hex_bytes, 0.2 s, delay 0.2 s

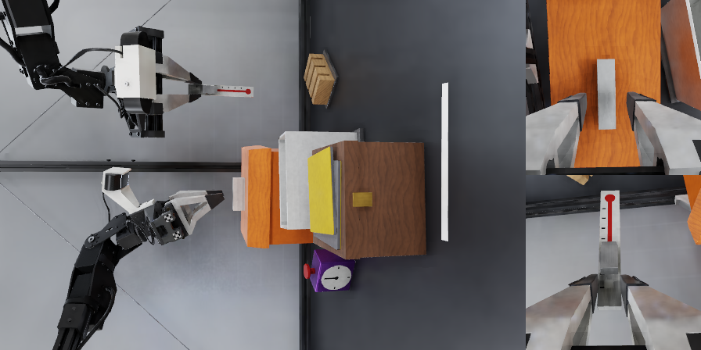R -574 -13 124, -50 87 4, -9 0 -100, 16. L -616 28 -49, 7 91 41, 99 -3 -11, 28. Camera 227, -98 17 -2, 17 98 0

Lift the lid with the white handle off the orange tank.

7FB8027FE800800800FFF7E27FC87282080780D890
